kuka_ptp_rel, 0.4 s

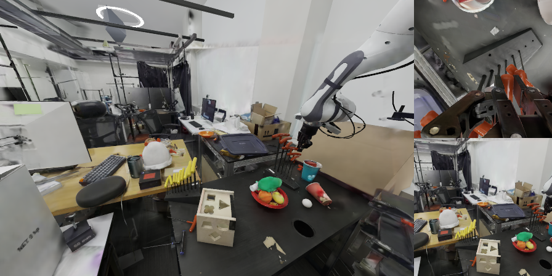R joints -19 29 -13 -126 15 166 -81, 500 -337 240, 16 -14 -98, -56 80 -21, 15. Camera 325 529 564, 71 -61 -35, -65 -76 1

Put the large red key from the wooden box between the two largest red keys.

PTP_REL {A1 -4.54, A2 1.08, A3 3.80, A4 3.55, A5 -2.39, A6 -3.06, A7 -11.54}
GRIP(0.0)
